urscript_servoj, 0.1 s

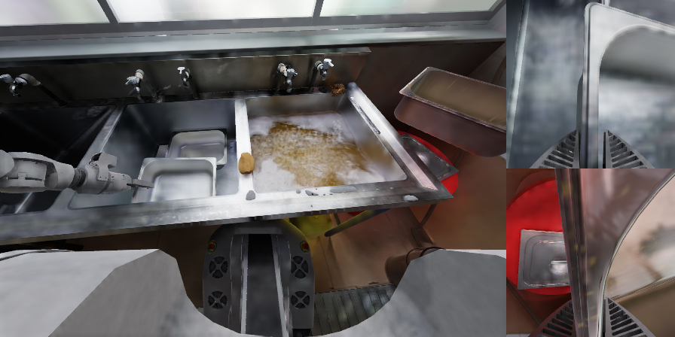R joints 95 -21 108 -97 8 22 -50, 381 -731 142, 58 -21 -79, 71 59 37, 24. L joints 98 67 -40 -100 -84 64 -4, 353 486 -160, 35 -21 -91, 10 -96 26, 23. Base. Head 0 57. Camera 44 25 449, 55 0 -83, 0 -100 0
servoj([1.6536, -0.3665, 1.8924, -1.6978, 0.1367, 0.3828, -0.8651]) # right
rq_move(205) # right
servoj([1.7026, 1.1640, -0.7037, -1.7369, -1.4665, 1.1231, -0.0747]) # left
rq_move(206) # left
set_base([0.000, 0.000, 0.0000])
set_head([0.0000, 0.9958])

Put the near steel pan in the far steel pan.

rq_move(255) # right
servoj([1.7229, 1.1602, -0.8130, -1.7432, -1.5024, 1.2053, -0.1196]) # left
rq_move(255) # left
set_head([0.0000, 0.9946])
